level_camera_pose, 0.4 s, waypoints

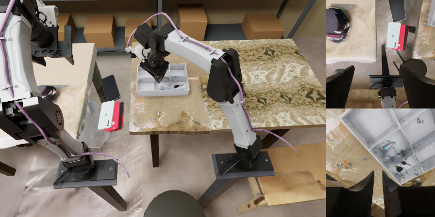R -11 661 590, -18 96 22, 53 -9 84, 15. L -340 473 498, -5 88 47, 100 1 8, 87. Camera 777, 1 83 55, 100 -1 0
R497665397482596522553491584015 L415618375495588547600501508087

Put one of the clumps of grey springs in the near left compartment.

R498669377493599508559498581014
